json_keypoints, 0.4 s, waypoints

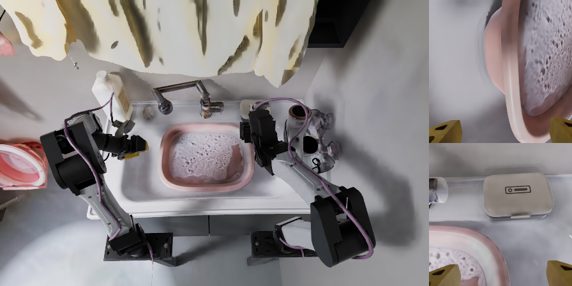R 367 -155 146, 80 -3 -60, 0 -100 5, 58. L 320 251 49, 11 -71 -70, -4 -71 71, 60. Camera -106 3 907, 47 -2 -88, -2 -100 1
{"right": {"points": [270.6, -151.2, 218.0, 366.8, -115.6, 144.3, 366.7, -193.8, 148.0]}, "left": {"points": [307.5, 335.9, 133.1, 318.4, 222.9, 77.3, 321.9, 279.5, 20.7]}}

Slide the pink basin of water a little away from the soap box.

{"right": {"points": [270.9, -151.4, 217.9, 366.9, -115.6, 144.2, 366.9, -193.9, 147.9]}, "left": {"points": [282.5, 344.6, 220.5, 289.6, 238.3, 145.9, 290.8, 322.8, 92.6]}}
